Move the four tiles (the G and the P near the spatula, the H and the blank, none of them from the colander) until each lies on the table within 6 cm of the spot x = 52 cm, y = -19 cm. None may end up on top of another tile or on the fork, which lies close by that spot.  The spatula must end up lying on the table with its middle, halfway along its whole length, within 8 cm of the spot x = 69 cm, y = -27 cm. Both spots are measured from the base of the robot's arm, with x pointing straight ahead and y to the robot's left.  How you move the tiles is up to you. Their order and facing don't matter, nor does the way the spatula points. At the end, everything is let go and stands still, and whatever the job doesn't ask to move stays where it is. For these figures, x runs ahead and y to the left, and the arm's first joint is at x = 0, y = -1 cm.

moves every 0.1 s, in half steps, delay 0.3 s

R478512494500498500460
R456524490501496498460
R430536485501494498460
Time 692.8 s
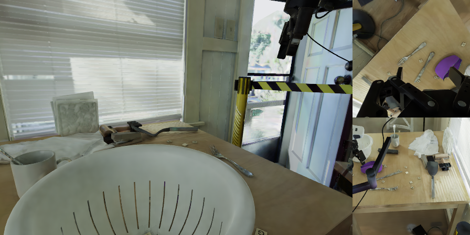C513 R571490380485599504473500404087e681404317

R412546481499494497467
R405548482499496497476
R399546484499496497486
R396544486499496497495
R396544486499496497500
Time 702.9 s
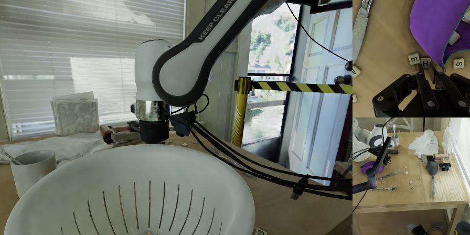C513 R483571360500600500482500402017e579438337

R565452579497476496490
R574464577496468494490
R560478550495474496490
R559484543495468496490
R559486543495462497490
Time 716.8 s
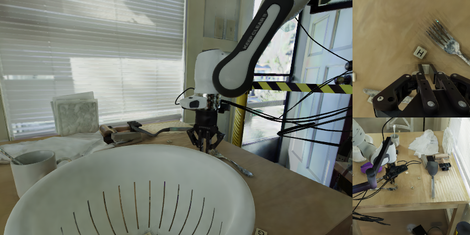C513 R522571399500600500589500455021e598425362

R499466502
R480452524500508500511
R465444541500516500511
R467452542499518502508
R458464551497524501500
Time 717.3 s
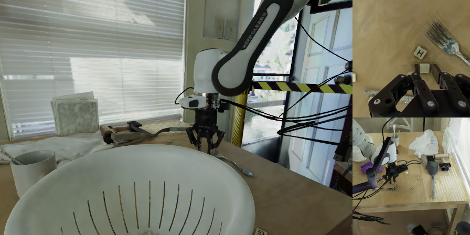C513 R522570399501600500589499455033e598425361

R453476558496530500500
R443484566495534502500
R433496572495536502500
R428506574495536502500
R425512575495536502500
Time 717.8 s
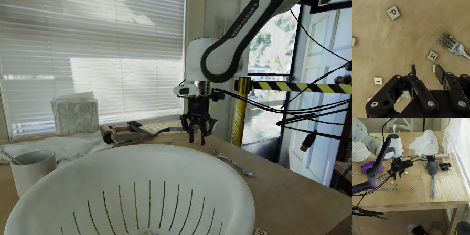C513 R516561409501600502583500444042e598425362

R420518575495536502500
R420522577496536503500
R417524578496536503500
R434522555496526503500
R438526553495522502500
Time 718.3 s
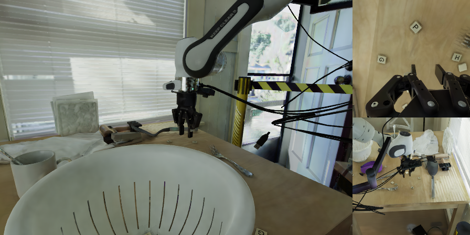C513 R506559423501600501568500427042e593435366

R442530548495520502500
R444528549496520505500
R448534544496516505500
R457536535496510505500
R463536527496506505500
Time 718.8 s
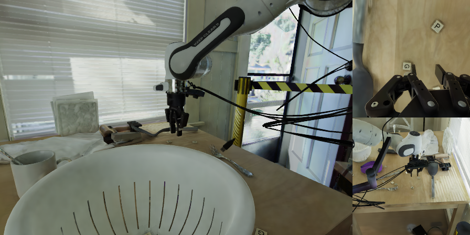C513 R497562433501600501556500417042e587449370

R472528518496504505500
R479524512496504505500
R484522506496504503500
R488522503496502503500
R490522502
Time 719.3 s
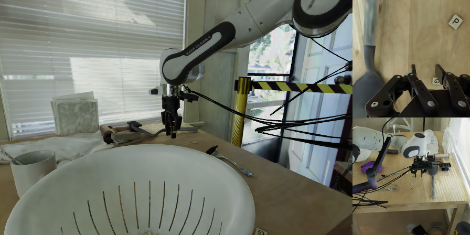C513 R492566438501600501552501414042e584461372

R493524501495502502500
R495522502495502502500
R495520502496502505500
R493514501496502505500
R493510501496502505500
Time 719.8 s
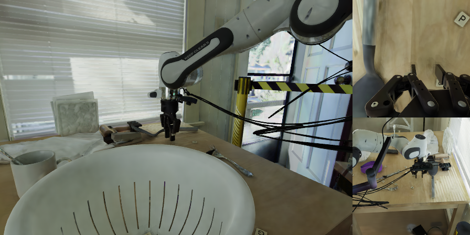C513 R491569439501600501551500414042e583465373

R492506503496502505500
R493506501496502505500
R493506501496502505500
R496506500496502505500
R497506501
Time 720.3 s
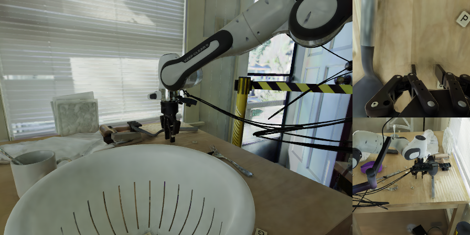C513 R491571439501600501551500414042e583467373

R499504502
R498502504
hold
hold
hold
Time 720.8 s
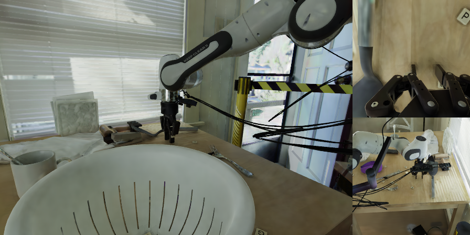C513 R490572439500600500550500413042e583468373

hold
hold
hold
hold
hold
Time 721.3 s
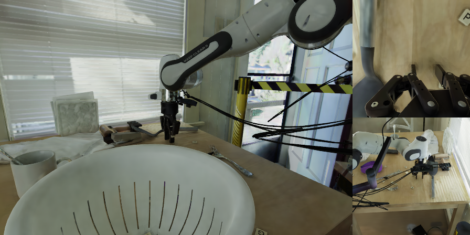C513 R490571439500600499550500414042e583468373

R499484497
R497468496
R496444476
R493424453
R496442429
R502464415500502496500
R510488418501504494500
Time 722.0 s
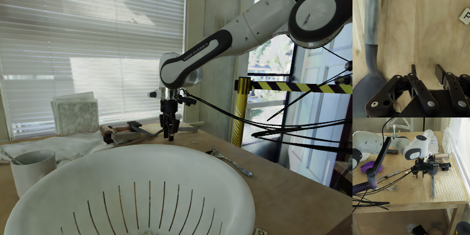C513 R489569439498600500551501414042e583467373

R515512436501506494500
R520522458501506494500
R521524474502506496500
R519522487504506497500
R515518492504506497500
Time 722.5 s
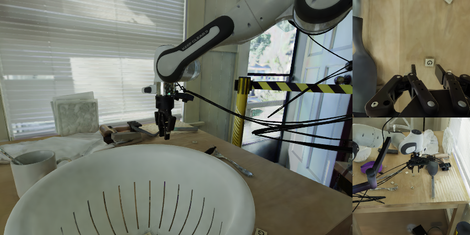C513 R485565428499600499553499415042e582459369

R512514493504506497500
R511514496504506497500
R508516497504506497500
R508516497504506497500
R505516498505506498500
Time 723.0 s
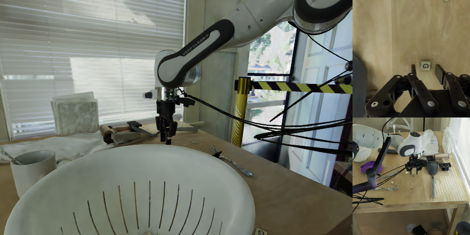C513 R487569426500600498553499415042e582459369

R504510500504506500500
R504506500504506500500
R505502498505506498500
R507502499504506497500
R507502499504506497500
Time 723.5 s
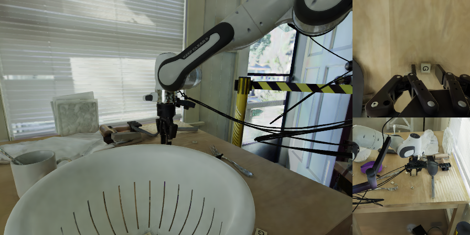C513 R487571426500600498553498415042e582460369

R507502499504506497500
R507502499504506497500
R505500498
R504498500
R504496500
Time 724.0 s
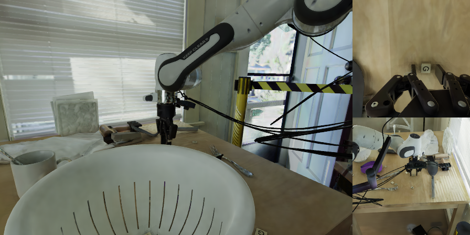C513 R487572426500600498551499414042e582460369

R504494500
R504494500
R504494500
R503494499
R501496498
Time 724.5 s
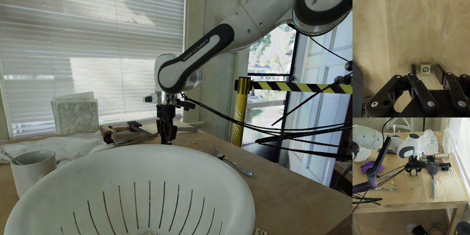C513 R488572426500600500550500413042e581460368

hold
hold
hold
hold
hold
